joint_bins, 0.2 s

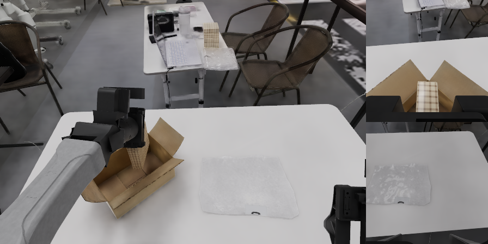R joints 0 71 71 -42 1 -1, 331 -257 228, 74 -2 -67, -1 -100 2, 74. L joints -7 124 115 -30 -3 -3, 580 189 171, 78 -4 -62, -5 -100 1, 21. Camera 157 23 655, 72 6 -70, 5 -100 -3

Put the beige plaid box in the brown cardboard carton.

128 128 128 128 128 128 255 128 130 107 151 128 128 64
